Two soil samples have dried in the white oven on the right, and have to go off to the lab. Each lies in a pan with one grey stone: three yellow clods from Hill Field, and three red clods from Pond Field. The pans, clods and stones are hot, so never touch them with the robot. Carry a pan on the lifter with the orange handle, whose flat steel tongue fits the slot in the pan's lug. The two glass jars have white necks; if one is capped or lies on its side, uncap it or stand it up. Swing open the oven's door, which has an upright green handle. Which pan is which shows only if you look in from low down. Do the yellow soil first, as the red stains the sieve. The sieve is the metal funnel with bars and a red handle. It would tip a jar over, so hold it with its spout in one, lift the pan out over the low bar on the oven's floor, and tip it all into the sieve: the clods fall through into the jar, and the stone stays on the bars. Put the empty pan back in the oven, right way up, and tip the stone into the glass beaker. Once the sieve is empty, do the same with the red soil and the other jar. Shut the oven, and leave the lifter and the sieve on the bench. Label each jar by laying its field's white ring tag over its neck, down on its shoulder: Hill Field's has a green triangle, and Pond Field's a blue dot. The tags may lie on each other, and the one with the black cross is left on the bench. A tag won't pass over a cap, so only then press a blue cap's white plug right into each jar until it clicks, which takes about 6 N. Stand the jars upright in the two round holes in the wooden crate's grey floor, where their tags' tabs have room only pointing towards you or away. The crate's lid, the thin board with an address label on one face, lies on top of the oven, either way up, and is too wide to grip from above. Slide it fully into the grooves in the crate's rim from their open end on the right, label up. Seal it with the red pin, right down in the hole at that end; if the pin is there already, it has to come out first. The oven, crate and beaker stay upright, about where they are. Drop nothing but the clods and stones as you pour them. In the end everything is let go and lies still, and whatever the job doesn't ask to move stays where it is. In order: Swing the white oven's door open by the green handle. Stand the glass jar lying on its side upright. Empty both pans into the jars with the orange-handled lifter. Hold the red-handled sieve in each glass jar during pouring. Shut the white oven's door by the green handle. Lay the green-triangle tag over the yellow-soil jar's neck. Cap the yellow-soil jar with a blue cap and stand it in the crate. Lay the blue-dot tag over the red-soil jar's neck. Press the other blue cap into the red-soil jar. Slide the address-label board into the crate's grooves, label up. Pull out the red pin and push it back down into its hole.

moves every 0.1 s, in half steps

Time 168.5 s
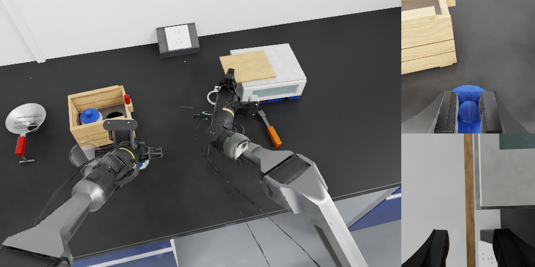C555 R531665421517498598507600501035 L458678360503568573600497499017

L477592456471492510490
L484564470480494506490
L491538484489496504490
L495524493491498502490
L500510500496498501490
L505494507500498498490
L507478514505498495490
L504456511505496497490
L500436508
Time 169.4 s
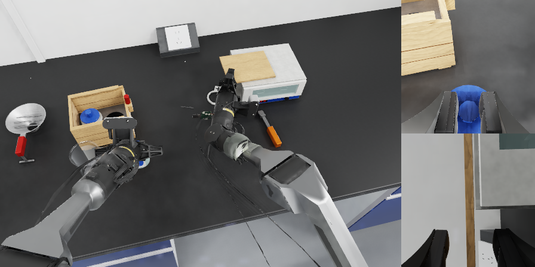C555 R531665421517498598507600501035 L458677360504568574600495500017

L492396510510496500490
L484364515517498498490
L477342522525498497490
L470332524529496496490
L464330531531496497490
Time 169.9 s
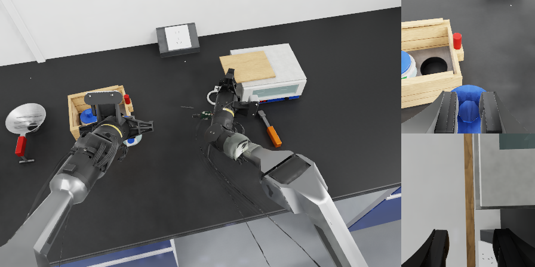C555 R531665421517498598507600501035 L455652364503559581600493501017

L464330535533496499490
L455348558529498500490
L449368575524498501490
L446442597511502505490
L447518609497506505490
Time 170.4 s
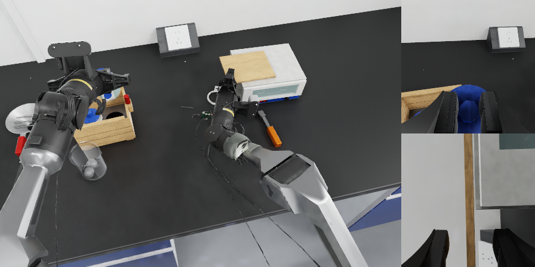C555 R531665421517498598507600501035 L446628377501546589600493503017

L460568600490508506490
L471580584489508504490
L481556559495506503490
L487526542501506504490
L495492523508504502490
